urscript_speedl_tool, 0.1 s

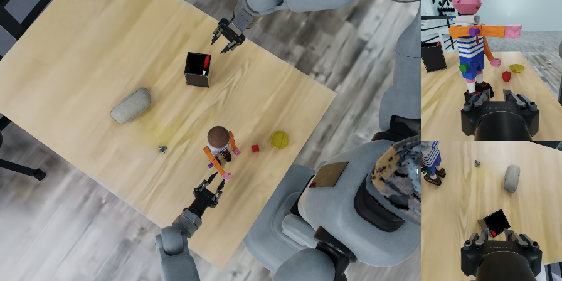R 5 1072 552, -42 91 -4, -75 -32 59, 35. L 18 1272 165, 52 37 77, 83 0 -56, 30. Camera 1356, -1 97 22, 100 1 0

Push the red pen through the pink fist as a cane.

speedl(in_tool([-0.062, 0.100, 0.051, 0.29, -0.24, 0.22]), a=5) # right
rq_move(165) # right
speedl(in_tool([0.000, 0.000, 0.000, 0.00, 0.00, 0.00]), a=5) # left
rq_move(177) # left
